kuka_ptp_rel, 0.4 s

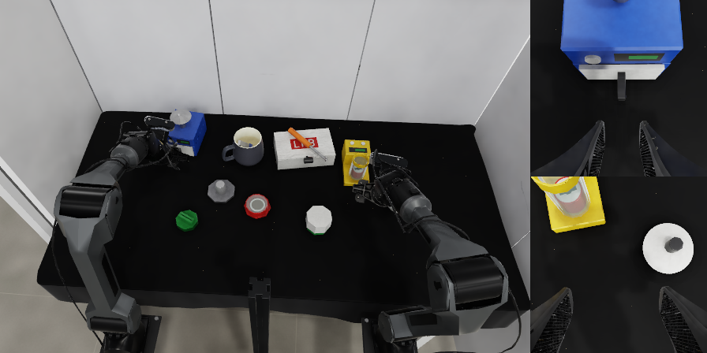R joints 10 77 -48 -20 41 36, 313 -293 101, 45 -12 -88, -23 -97 1, 69. L joints -4 104 -72 -6 30 11, 457 265 61, 50 -9 -86, -18 -98 0, 27. Camera -243 -19 961, 58 1 -81, 2 -100 0

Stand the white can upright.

R: PTP_REL {A1 8.45, A2 1.66, A3 -3.69, A4 2.95, A5 6.88, A6 0.13}
R: GRIP(89.5)
L: GRIP(26.4)
